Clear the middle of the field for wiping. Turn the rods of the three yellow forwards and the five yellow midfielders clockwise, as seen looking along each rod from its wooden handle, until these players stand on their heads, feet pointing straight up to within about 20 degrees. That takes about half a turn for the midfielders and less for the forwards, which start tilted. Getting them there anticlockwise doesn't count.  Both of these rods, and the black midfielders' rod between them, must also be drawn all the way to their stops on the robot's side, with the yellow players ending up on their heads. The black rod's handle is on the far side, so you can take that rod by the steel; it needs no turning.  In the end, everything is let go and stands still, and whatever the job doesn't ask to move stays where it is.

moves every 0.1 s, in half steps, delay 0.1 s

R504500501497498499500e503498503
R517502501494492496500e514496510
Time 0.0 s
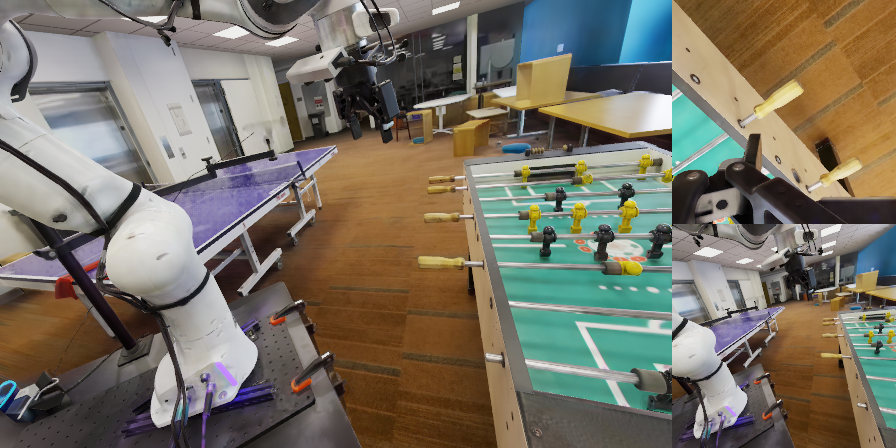C525 R514522397513598517443493582088e393458344

R539504502489484493500e528490520
R566508503481474487500e547486535
R597510506472462484500e571480550
R621516510464452480500e595480563
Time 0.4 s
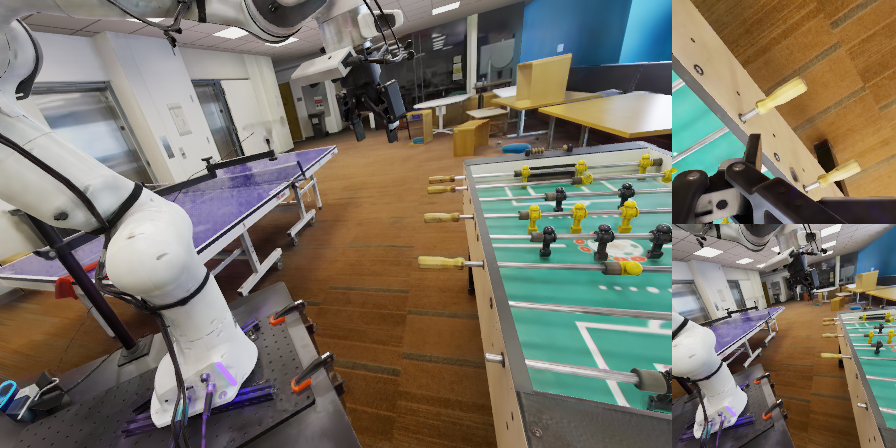C525 R519523397516598513435500576088e397457346

R645522517460442480500e616482575
R661532527456432481500e635488582
R674544535453424484500e650498585
R684556546451416485500e664510582
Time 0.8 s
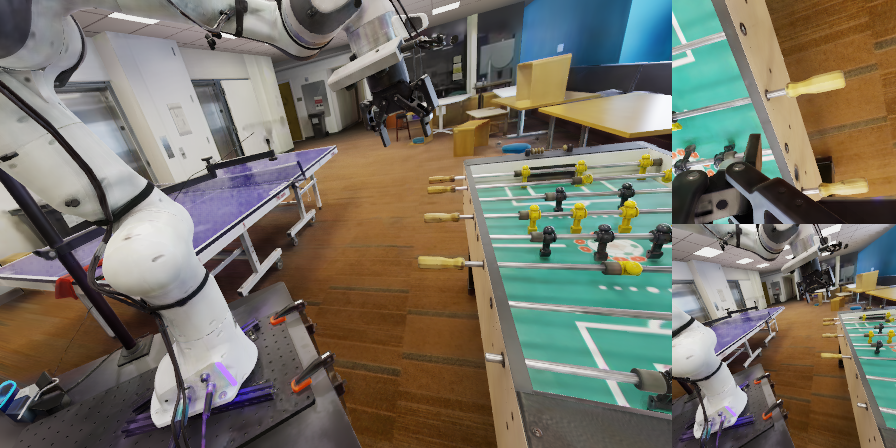C525 R538528401524597500416521550088e411456355

R690570557451410487500e674524579
R690586565453404490500e680540573
R687600573453402492500e680556567
R682612579458400495500e681572558
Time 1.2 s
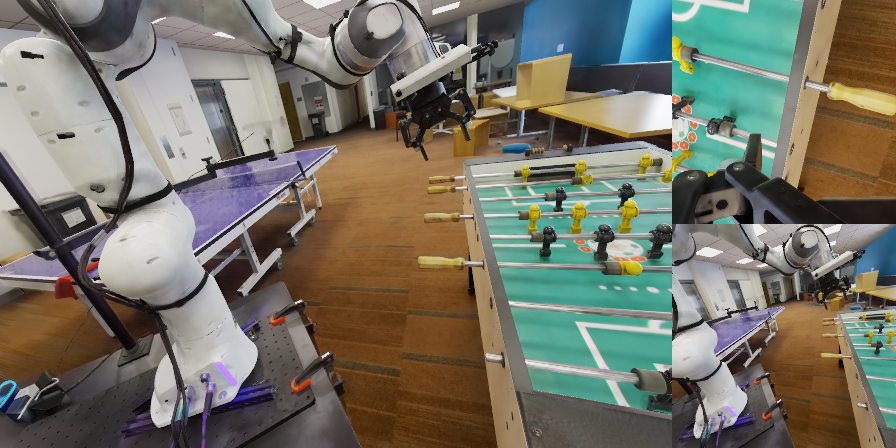C525 R562541409533594490406533500088e433459365

R673620584463400496500e676586547
R662626583467402496500e668598537
R652630582471406495500e656608526
R638628579475410496500e643614518
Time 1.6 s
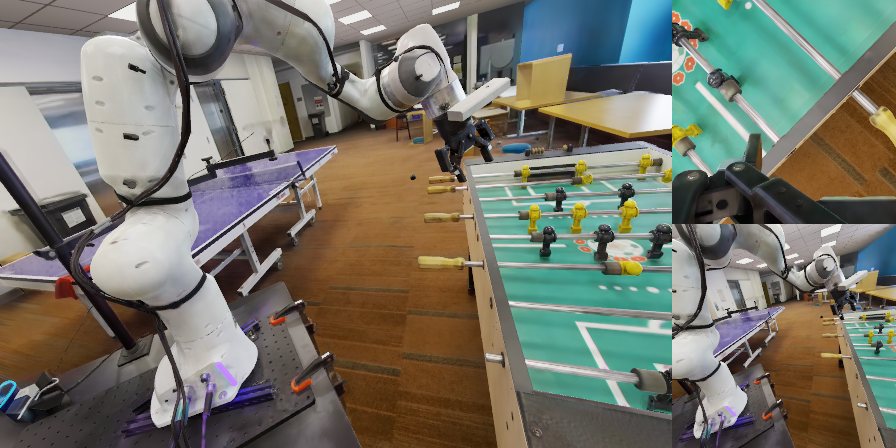C525 R582561421539592490419529449088e456470372

R623624573479416494500e630618511
R610616565484424495500e613616505
R597604556487434494500e597612499
R583588548491442492500e581602496
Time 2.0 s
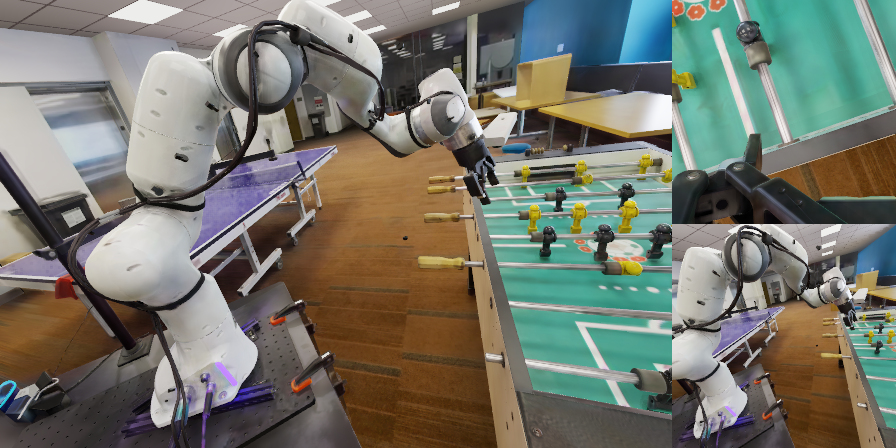C525 R595582430541591497446522419088e472484373

R570570540493452492500e564590496
R557552532496462493500e549572494
R546530525498474494500e535554497
R535508518500484494500e522534497
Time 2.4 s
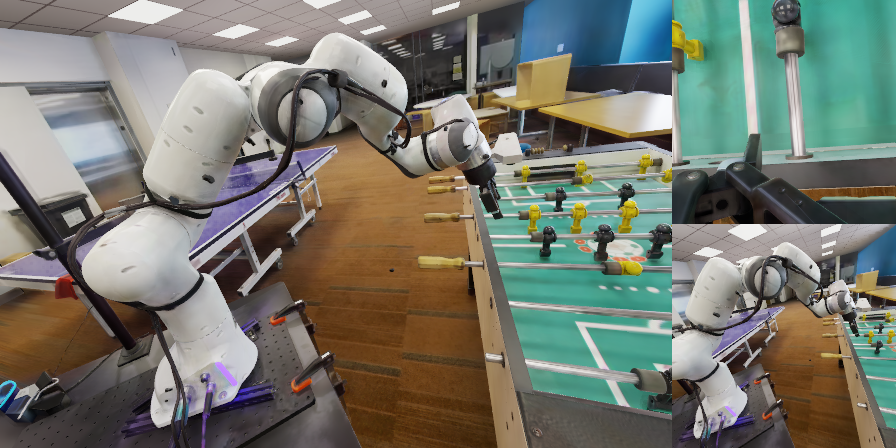C525 R601593434543590502464519409088e479494373

R528496514500490494500
R520490510501494496500
R517488507501494496500
R515490506
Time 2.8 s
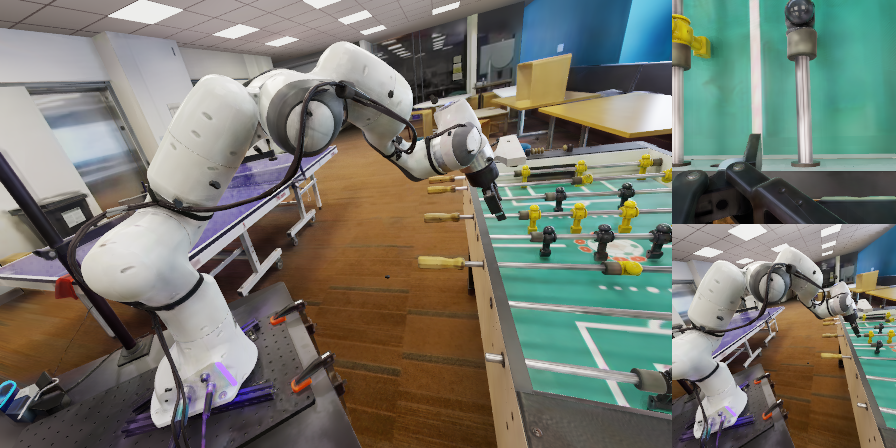C525 R603593435543590503466520408088e481497373

R514492504
R512496504
R509498503
R505502503
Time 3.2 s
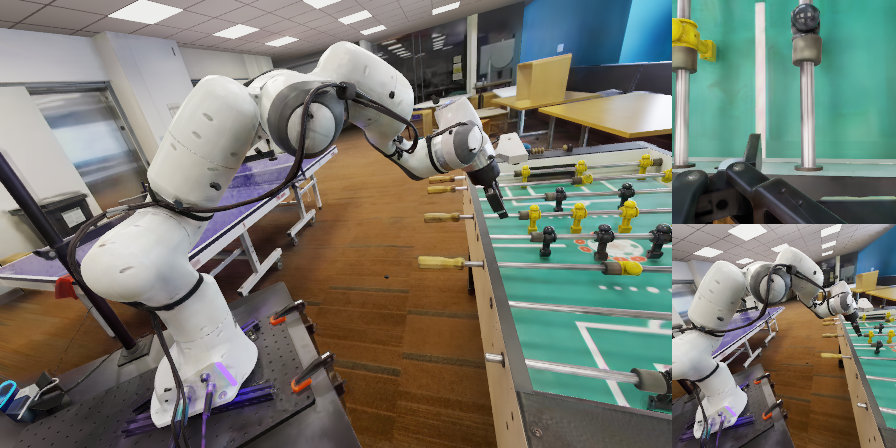C525 R604592435545589504468520407088e481497373

hold
hold
hold
hold
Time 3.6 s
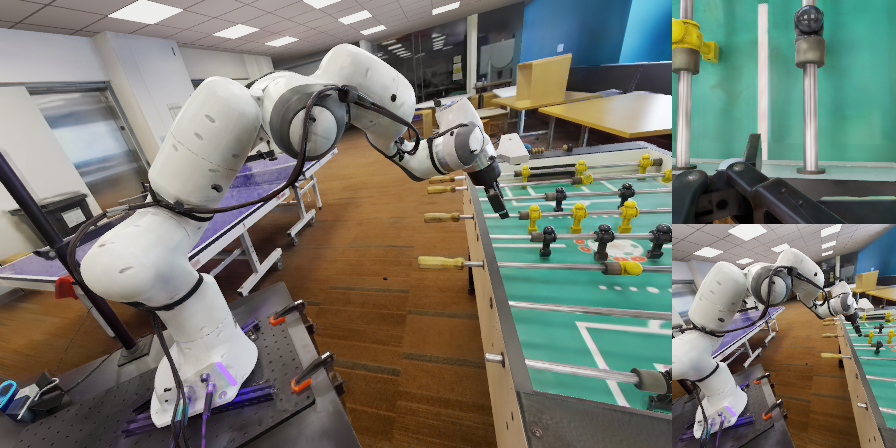C525 R605593436545589505468521407088e482498373

hold
R513520500500502500473
R525540500500502500473
R538566500500502500477
R549584501500500500487
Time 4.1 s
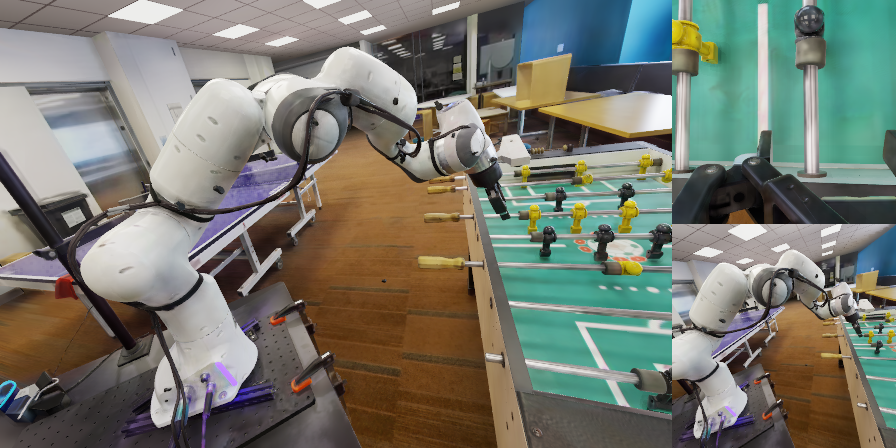C525 R606596435544590505468521408064e484502373

R547576503
R551576506
R554576510
R550562511
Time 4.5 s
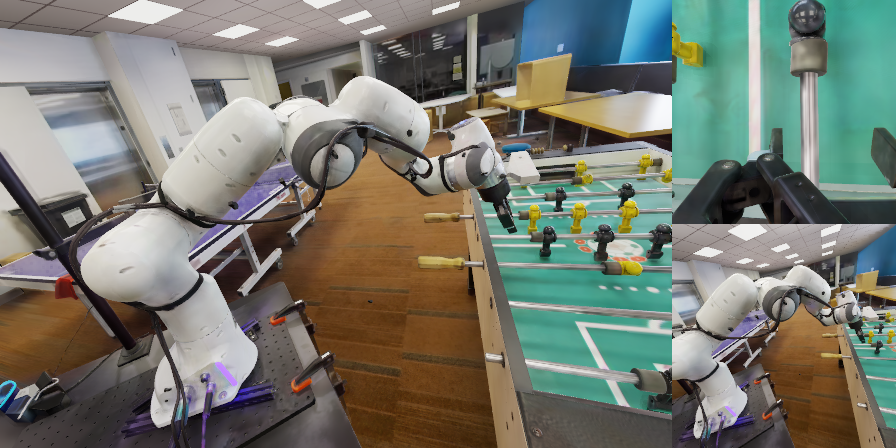C525 R612608435543590506468521408061e488513374

R546560510
R542556511
R535546510
R528538510
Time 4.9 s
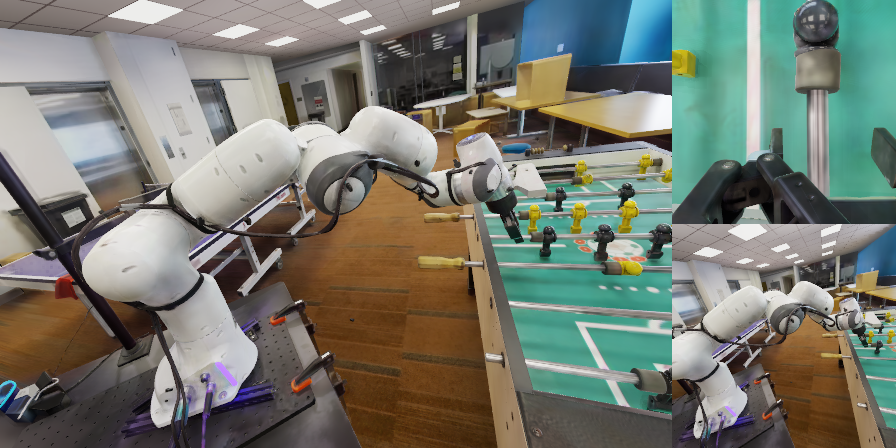C525 R617617435544589507469522408061e490524377

R520524508
R513514508
R507506508496502501488
R503502508496502501488
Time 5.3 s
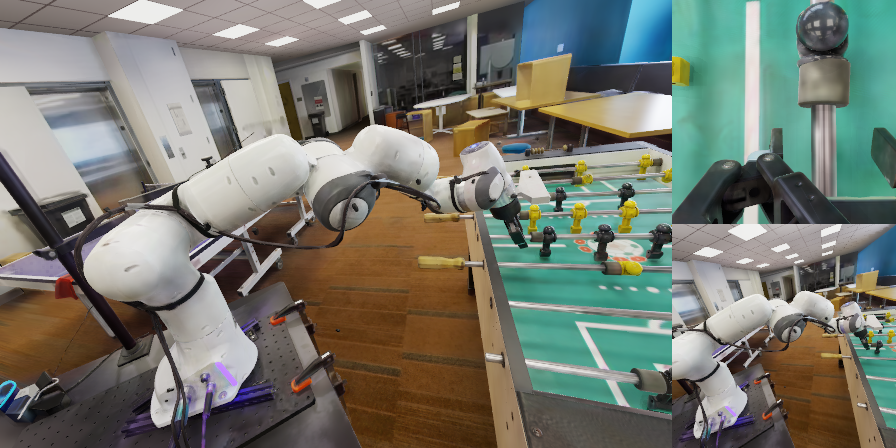C525 R620621436546589506469523408058e490531378

R500500506497502503476
R497498505497502503485
R496498506497502503472
R494500506497502503482
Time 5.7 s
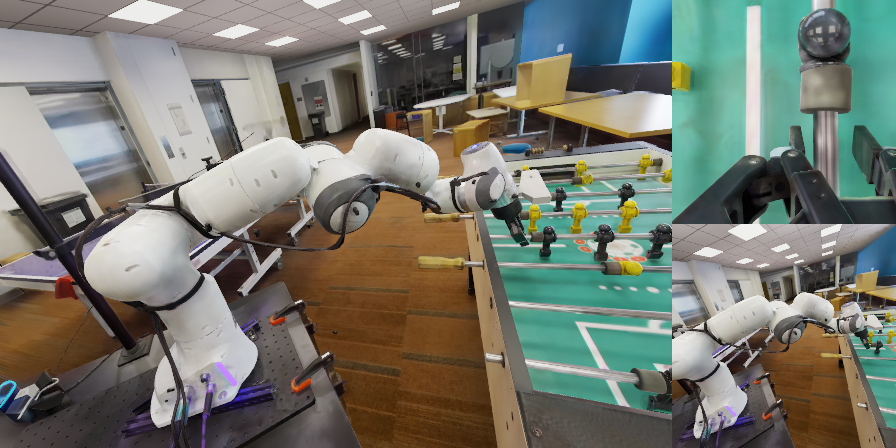C525 R621620435546589506468522408034e490533379

R494498506497502503466
R495496504499500503472
R479492507499500503482
R460488511500500500483
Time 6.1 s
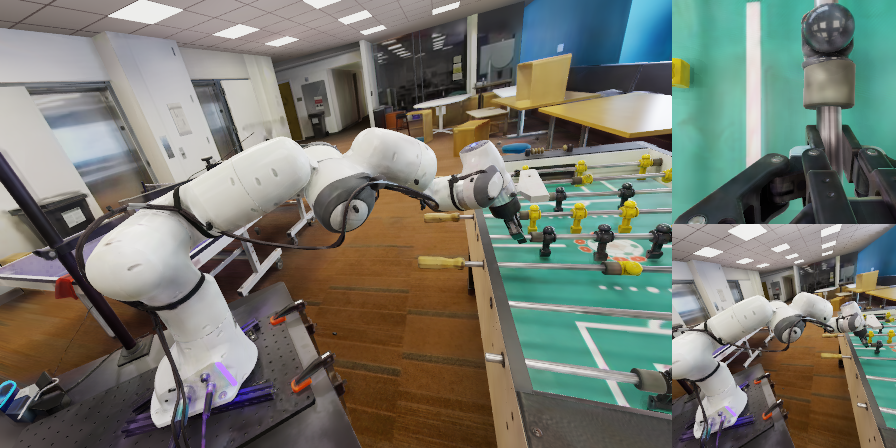C525 R620620436545589505468521408017e490532380

R435490520500500500483
R413490529500500500483
R411490530
R413490529
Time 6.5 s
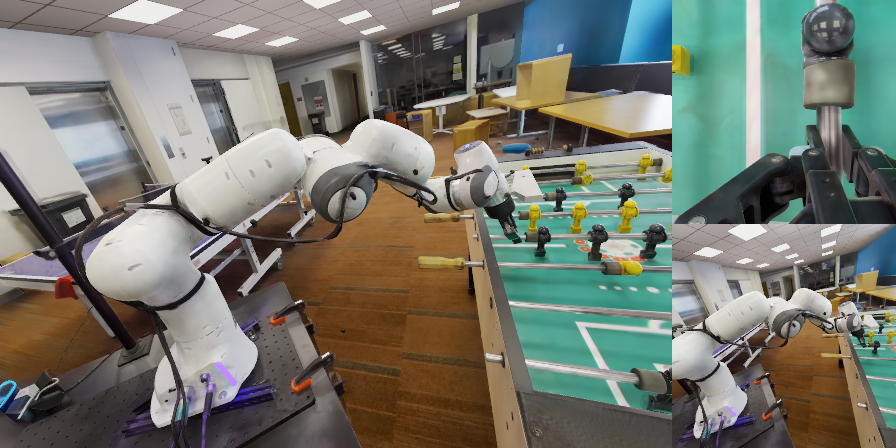C525 R615620438545589504468520408017e489526380

R429490521
R444488516
R471488508502500499524
R494486500502500499524
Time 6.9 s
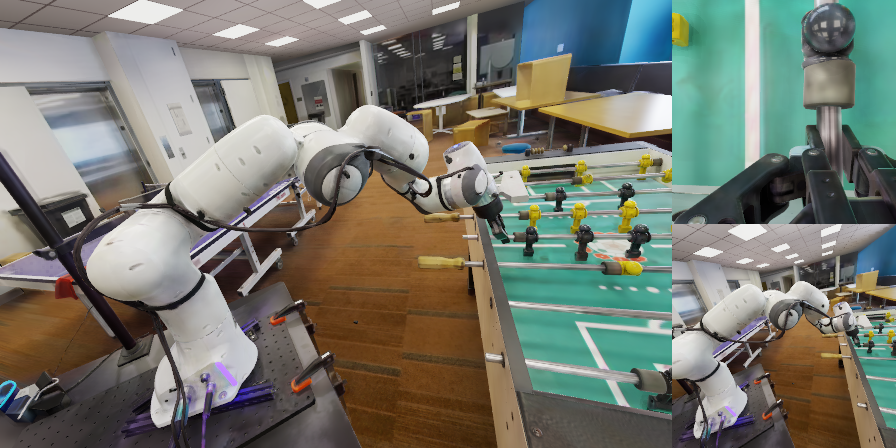C525 R609620440544590504468520407017e488520380

R496456493502500499540
R489426487502500499536
R469392483502500499527
R442368479501500502517
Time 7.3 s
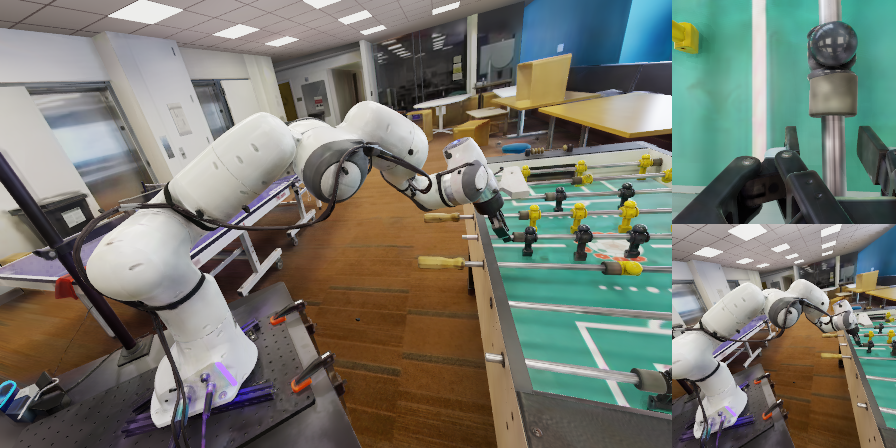C525 R612613440546589505468522408053e487515379

R402370484499500504508
R370380490498500507500
R380422487498502507500
R373458492498504507500
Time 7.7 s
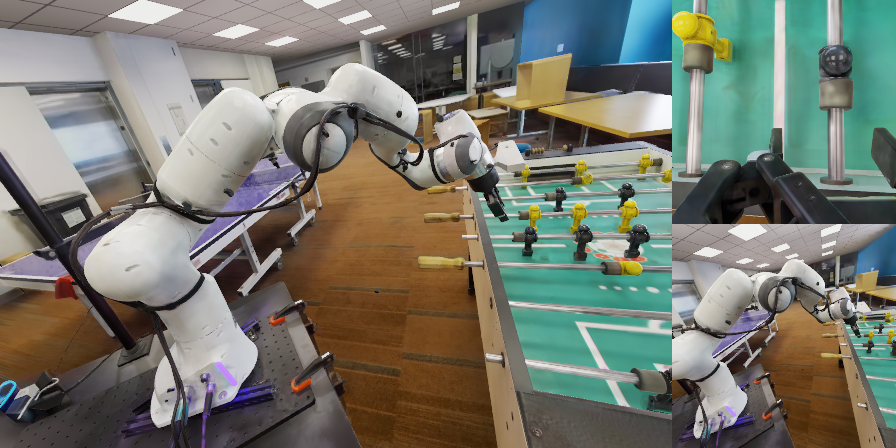C525 R604595442547588506470522407061e482501376

R372484494498504507500
R370498501500504506500
R381520510
R395540514
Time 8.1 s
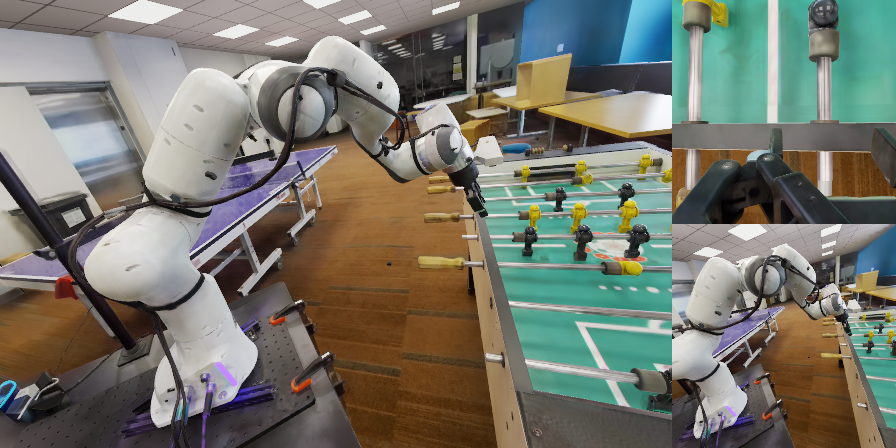C525 R591594444544590505469520407061e477492376

R410556513
R441574507
R467582503
R490588501
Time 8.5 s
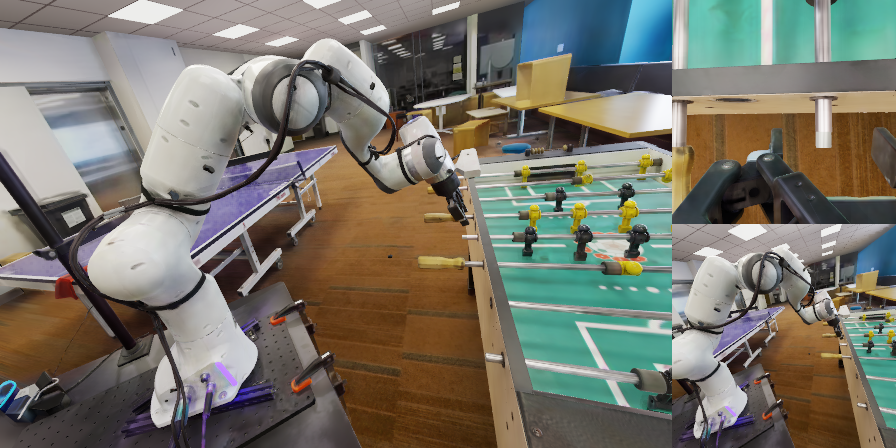C525 R582603448543590504468519407061e476491379

R507590502
R521586506
R528568508504502494500
R528552510504502494500
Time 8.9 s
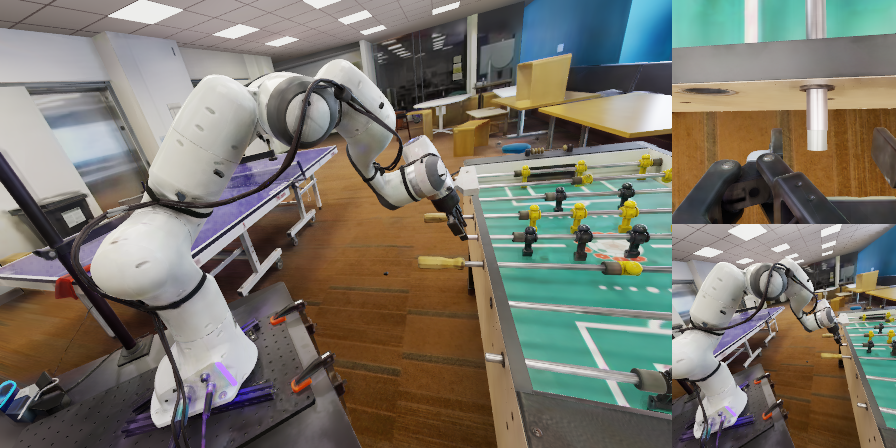C525 R583616447542591503468518407061e479498381

R520532510504502494500
R515520508504502494500
R508508506504500494488
R503504503503500495488
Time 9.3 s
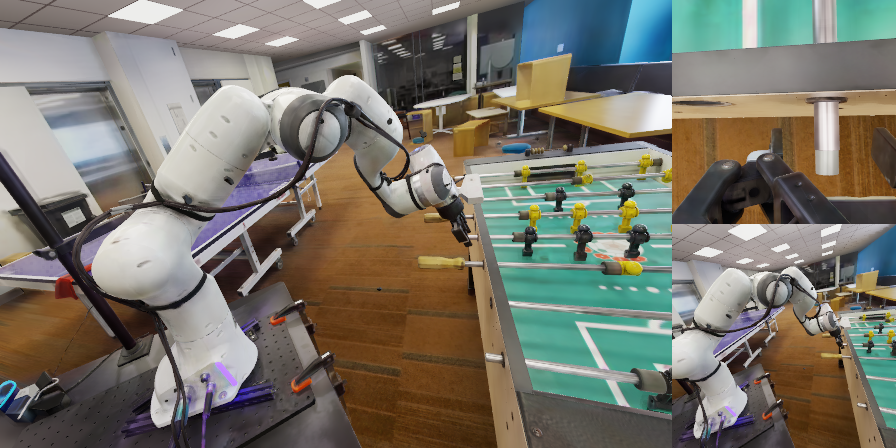C525 R586620448543590503468519407058e481503383

R501502502503500495476
R496502501503500497485
R496502501503500497472
R496502499503500497482
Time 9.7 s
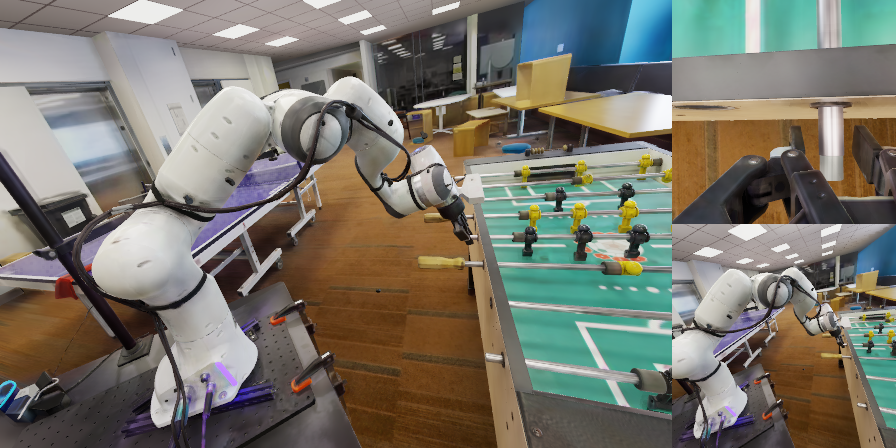C525 R586620448543590503468519407034e482503383

R496500499503502497466
R493498498504502499472
R481496506504500499482
R465494509502500499483
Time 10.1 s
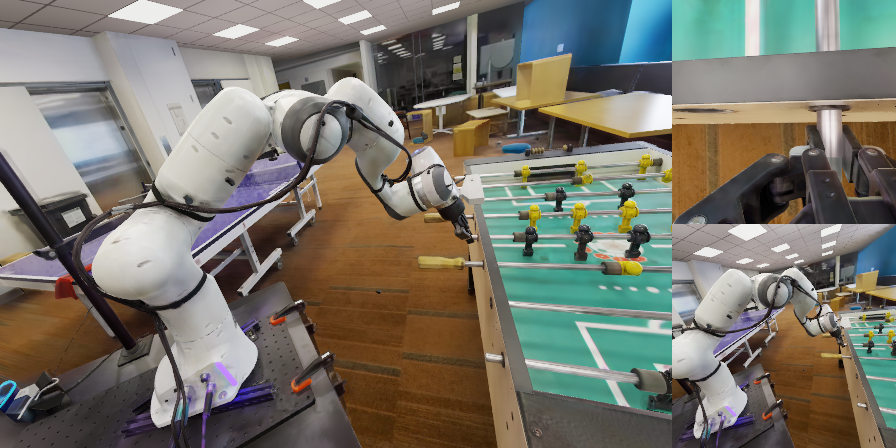C525 R587621448545589503468519407017e481503383

R446494516503500501483
R427494522
R414494526
R408494528
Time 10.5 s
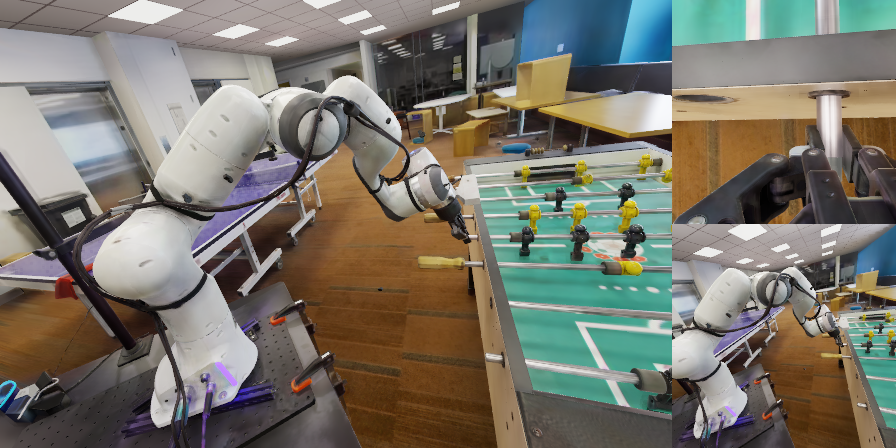C525 R583621449545589503468520407017e480501384

R414494526
R422494524
R433494520
R442494517
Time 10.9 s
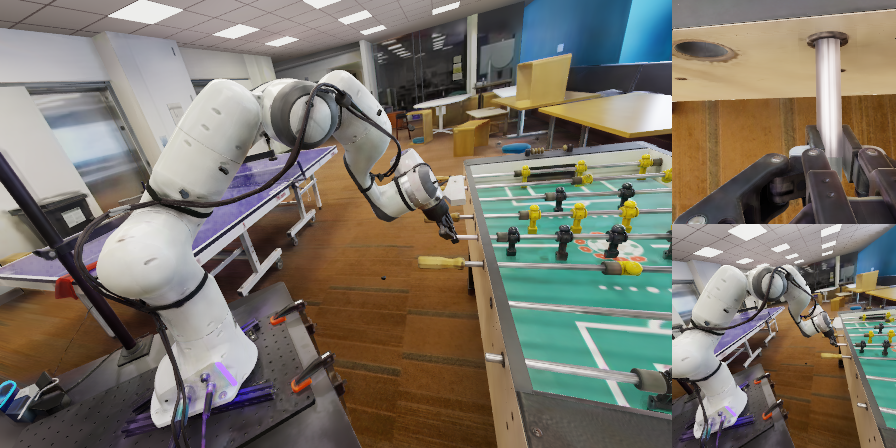C525 R575621452545589503468520407017e477498386

R448494515
R450494515
R450494515
R450494515
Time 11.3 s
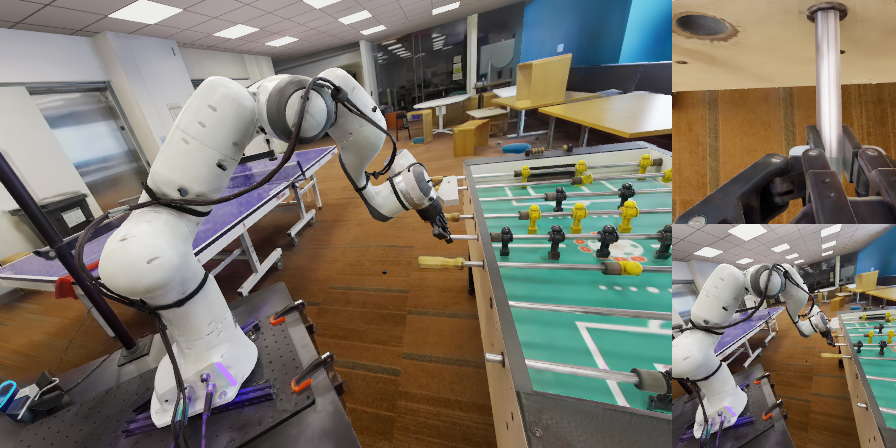C525 R571621453545589503468520407017e476496387

R452494514
R448494515
R446494516
R441494518
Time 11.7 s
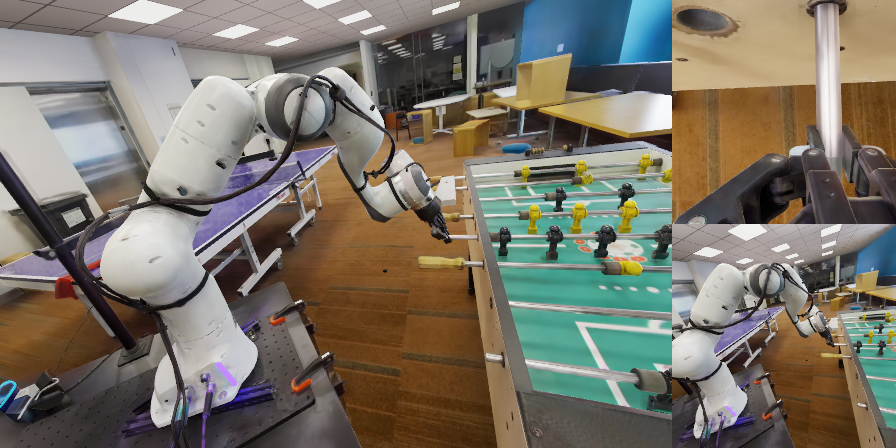C525 R571621453546589503468520407017e475496387

R435494520
R433494520
R433494520504500505490
R433494520504498505490
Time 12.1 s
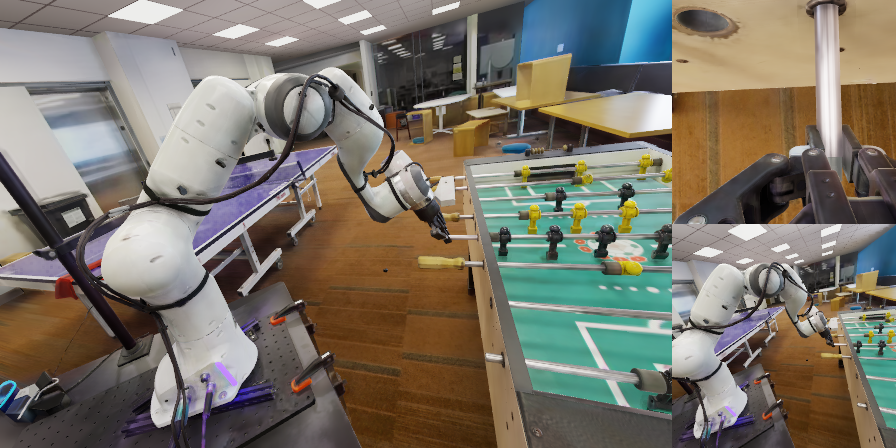C525 R571621453547588502468520407017e475495388

R433494520504498505490
R433494520504498507490
R433494520504498507490
R433494520504498507490
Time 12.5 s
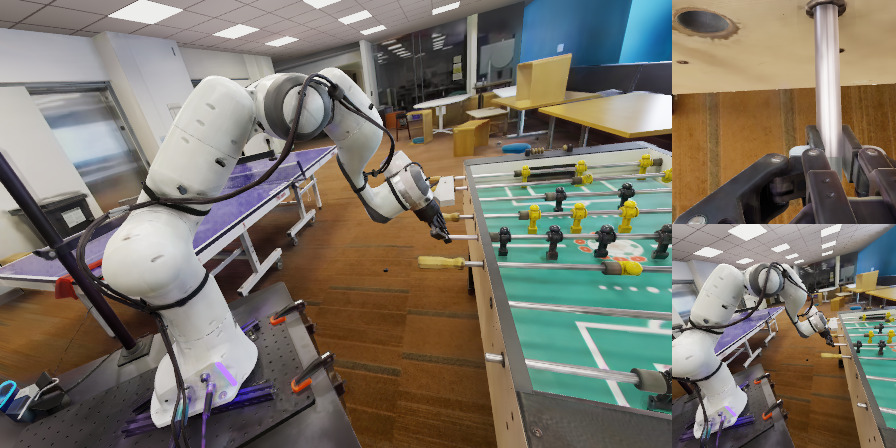C525 R571621453547588502468520407017e475495388

R433494520504498507490
R433494520504498507490
R463494510504498507531
R492494501504498507531
R492494501504498507531
R494494496503500508522
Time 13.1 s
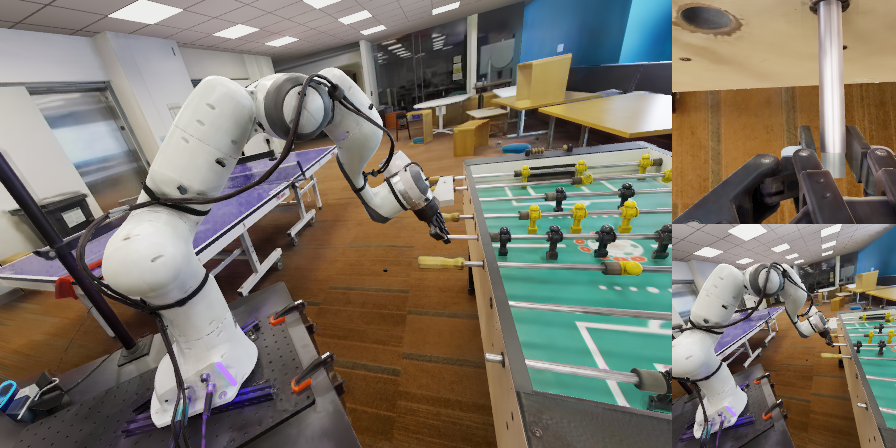C525 R571621454547588503468521408035e475495388

R478468497502498506519
R461440502503498503509
R437410519503500495515
R413390529501502489509
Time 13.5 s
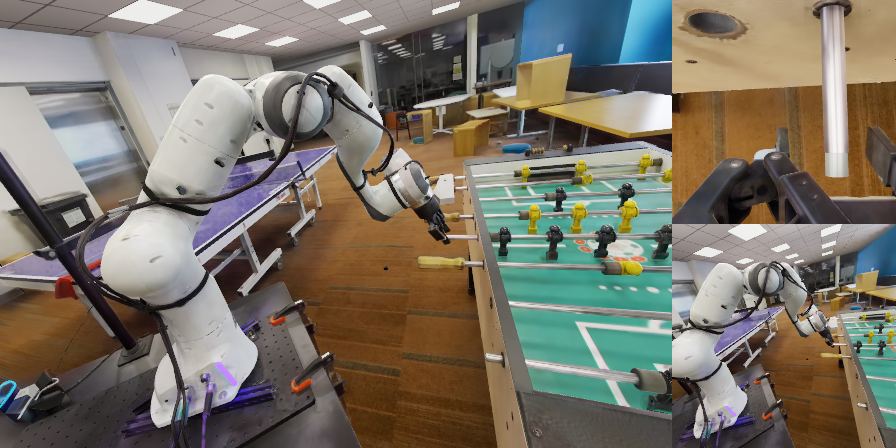C525 R570616456548588505468522408055e472492389

R394390550501506477517
R387398561498510469509
R392420568498514461514
R403438575498518456506
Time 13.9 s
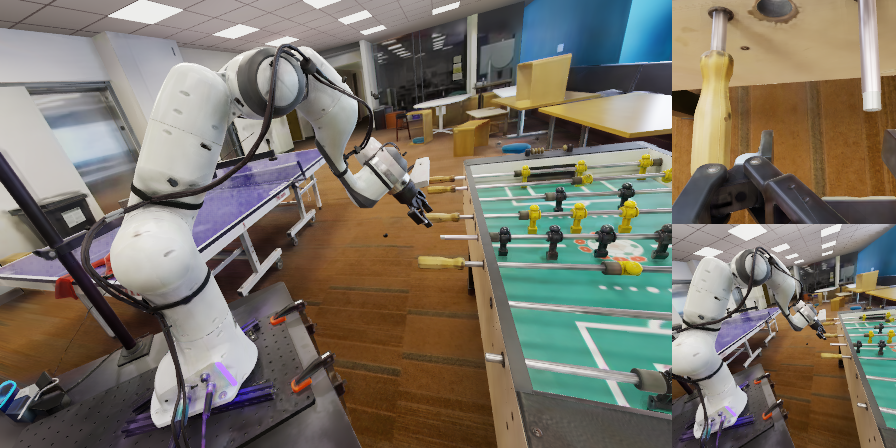C525 R557602469560580506471528409074e461484394

R424462576499520454500
R442478578501522453500
R473502577503522453500
R500522582504522450500
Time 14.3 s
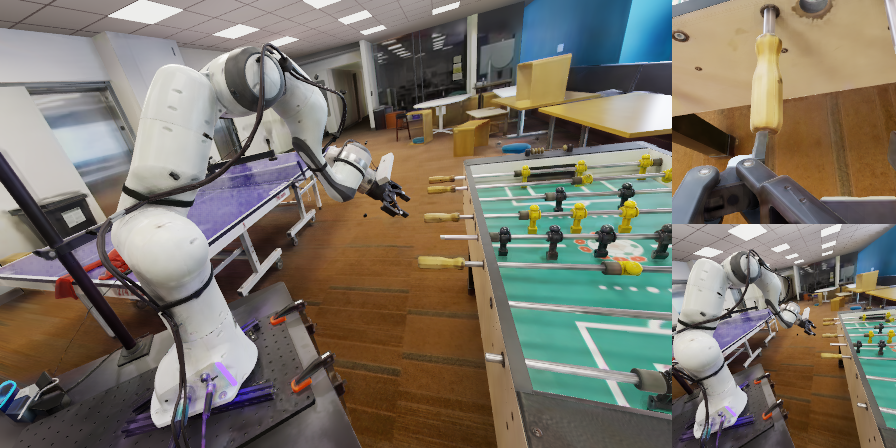C525 R545598483577563500470536412079e451485405

R548554568504520456500
R583580559504518461500
R618592532501514472500
R637592513501512478500
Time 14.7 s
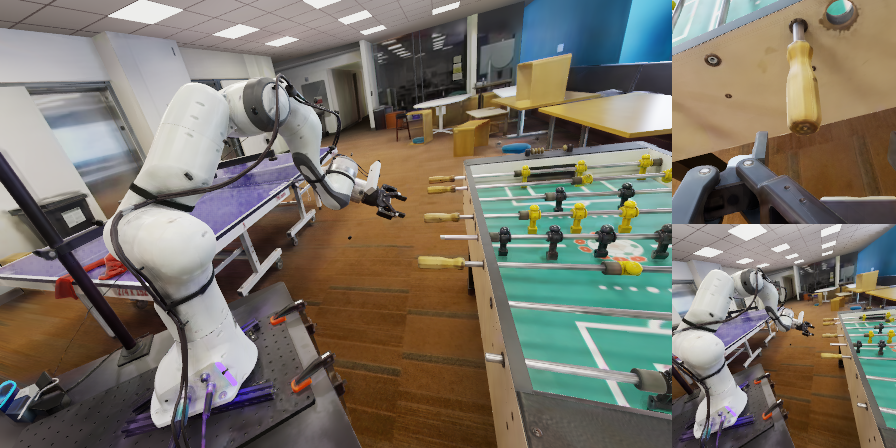C525 R551606492588547494471543415079e451497416

R632576503500508487500
R618560499501506491500
R593542501
R575532503
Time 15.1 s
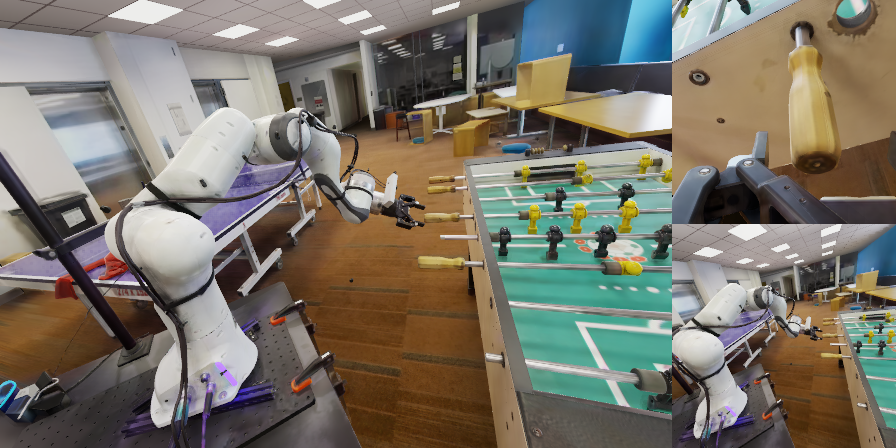C525 R567616491591542491470546416079e457514421

R554524505498498501489
R541518503497498503489
R528512501497498503482
R519508500497498503490
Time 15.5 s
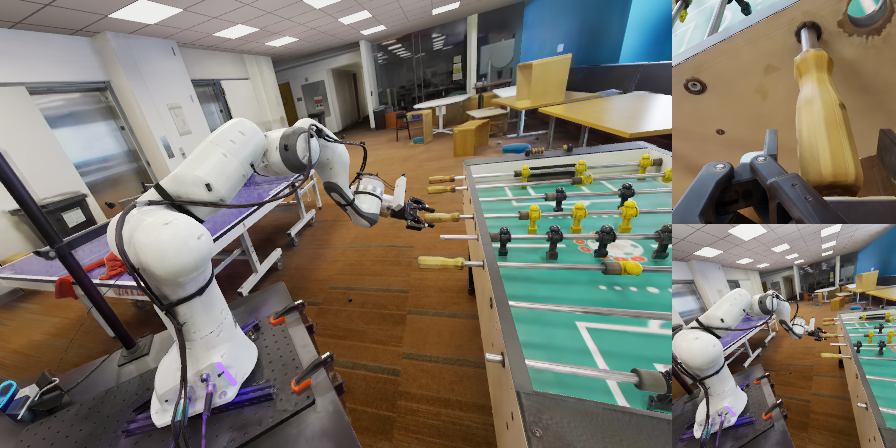C525 R573619492591541491471547417066e460520421

R512506498497498503481
R509506497497498503489
R507504496495500504482
R504504494495500504492
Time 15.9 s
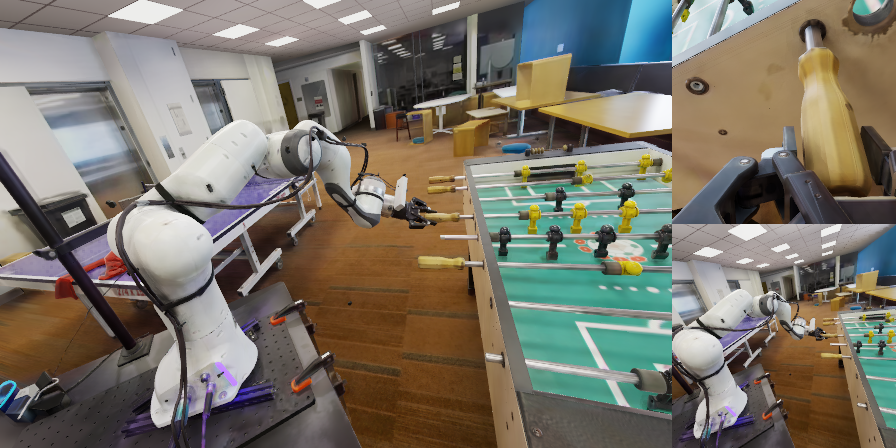C525 R574619492591541492471547417046e461521420

R501504496497500503460
R497502497499500503462
R496500499499500503463
R496500499499500503463
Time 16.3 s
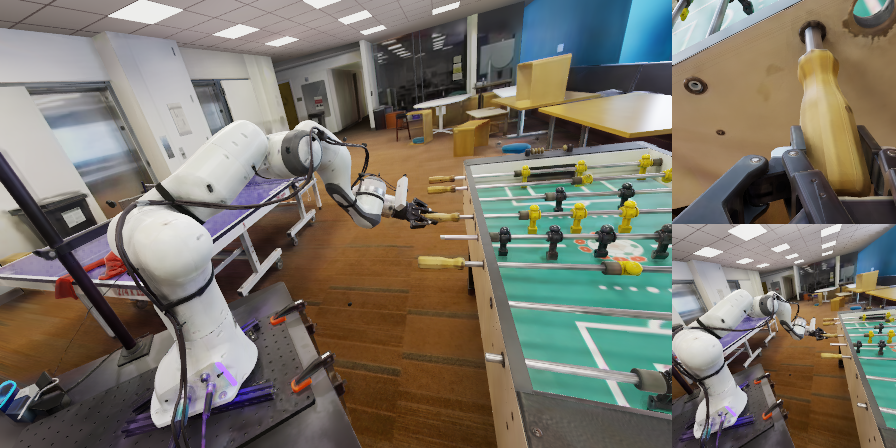C525 R574619492591541491472546416037e461521420

R495500497499500503463
R496500499
R496500499
R496500499
R496500499
R496500499
R490498501512500498490
R482496504527500493490
R470496510552500485490
R456494515569500479490
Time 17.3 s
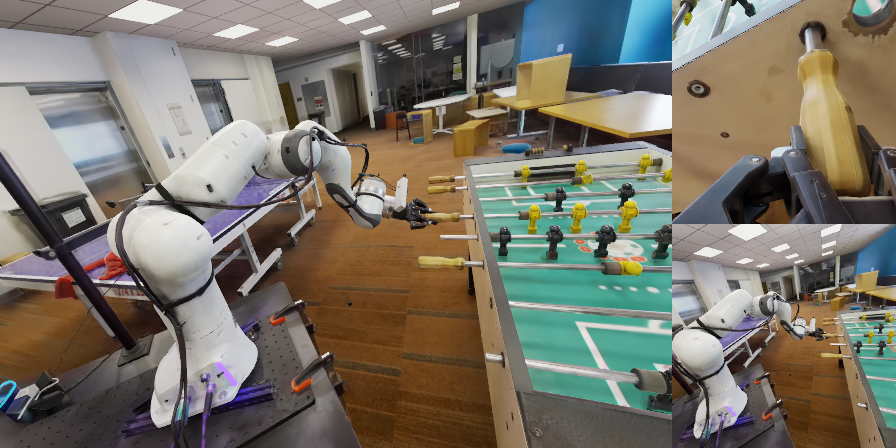C525 R574619492593537494473555421037e460521421

R443494519581498477490
R432494523585496476490
R424494525587496475490
R422494526587496475490
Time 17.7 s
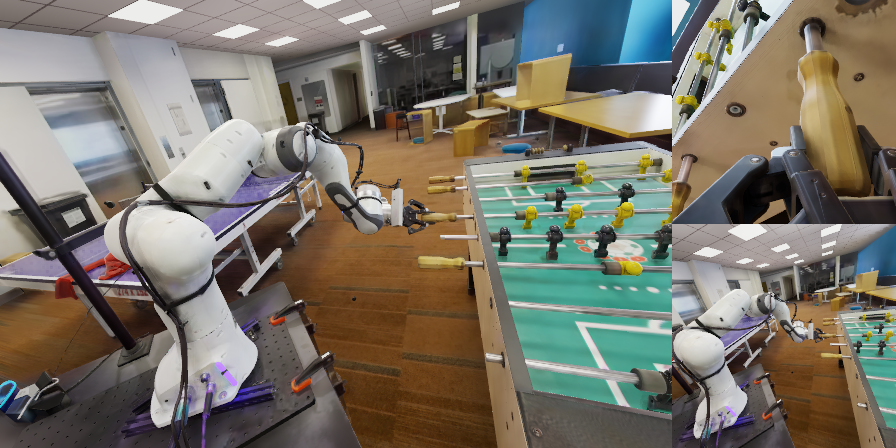C525 R570618494597523507483585450037e456520423

R424494525586496474490
R429494521588496473490
R435492520589496470490
R440492516589496470490
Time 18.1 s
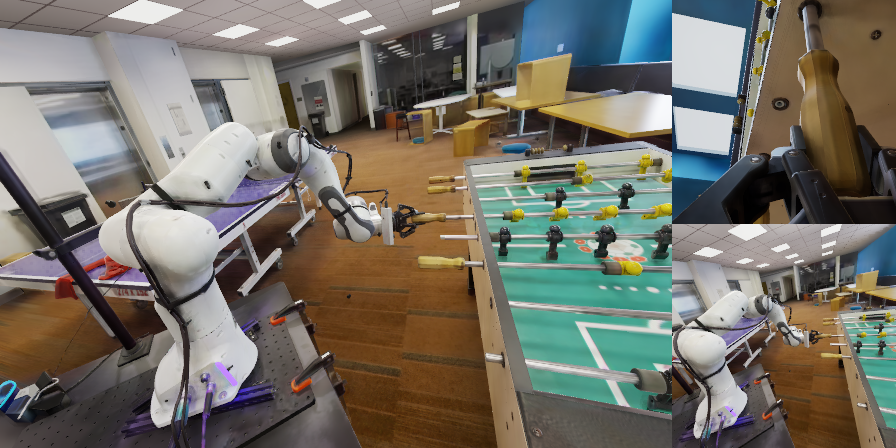C525 R561617497599504514497599489037e451523427

R442494515589496470490
R446494514589498470490
R454494509578500474490
R464496506568500477490
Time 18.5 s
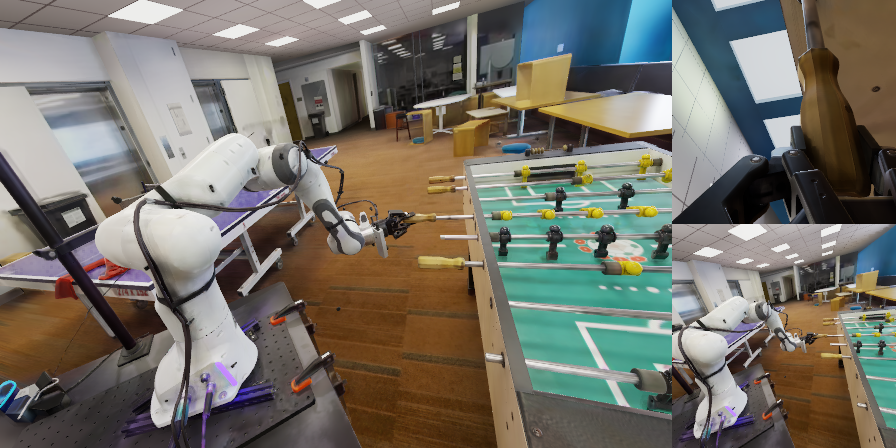C525 R553617500598484514511595531037e447531430

R477496501546502487490
R489498497529502492490
R492498496516504497532
R494498496511504501532
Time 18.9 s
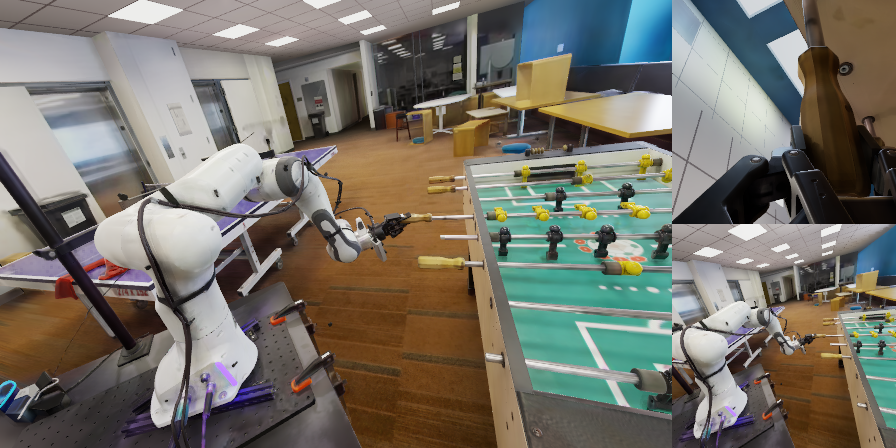C525 R551616501596476512516587546037e446538431

R495500497494504506532
R495500497476506510524
R499502496447506520515
R500498494425506527505
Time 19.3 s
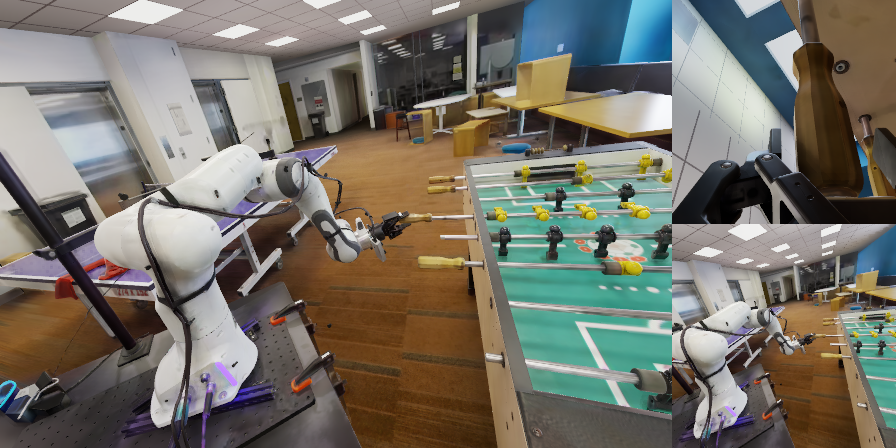C525 R551618503597479513514591539069e446536431

R502490487412506533500
R501486477404504536500
R498486469403506537500
R494488464401506537500
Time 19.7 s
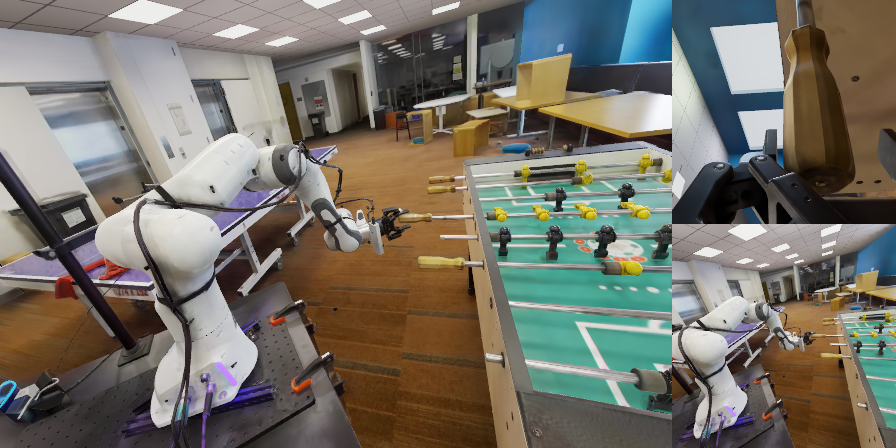C525 R552619505599501517500600496068e447527430

R490492463401504537500
R487496466401504537500
R485500467401504537500
R484502470403502537500
